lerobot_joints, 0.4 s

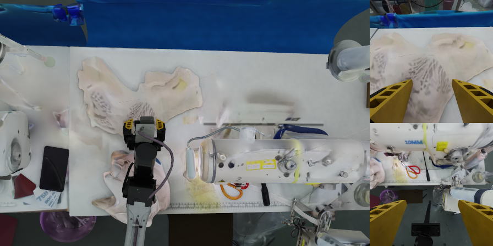R joints -14 76 97 -83 -6 -12, 274 -278 304, 48 0 -88, 0 -100 0, 94. L joints -7 138 102 -2 -6 -5, 636 163 47, 79 0 -61, 0 -100 1, 71. Camera 677 148 1107, -4 -11 -99, 1 -99 11
{"right_j1.pos": -13.8, "right_j2.pos": 76.2, "right_j3.pos": 97.1, "right_j4.pos": -82.9, "right_j5.pos": -6.2, "right_j6.pos": -11.8, "right_grip.pos": 100, "left_j1.pos": -7.3, "left_j2.pos": 138.4, "left_j3.pos": 102.3, "left_j4.pos": -2.3, "left_j5.pos": -5.6, "left_j6.pos": -5.2, "left_grip.pos": 76}

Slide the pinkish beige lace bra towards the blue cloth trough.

{"right_j1.pos": -13.8, "right_j2.pos": 76.2, "right_j3.pos": 97.1, "right_j4.pos": -82.9, "right_j5.pos": -6.2, "right_j6.pos": -11.8, "right_grip.pos": 100, "left_j1.pos": -7.3, "left_j2.pos": 139.7, "left_j3.pos": 101.5, "left_j4.pos": -2.9, "left_j5.pos": -5.3, "left_j6.pos": -5.3, "left_grip.pos": 75}
